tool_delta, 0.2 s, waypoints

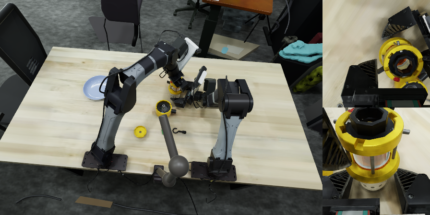R 97 820 572, -85 33 41, 44 0 90, 78. L 97 725 574, 27 94 18, 55 0 -83, 89. Camera 846, 2 87 50, 100 -2 0

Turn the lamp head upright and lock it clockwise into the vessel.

R500500500500500500501 L499503498501501499501
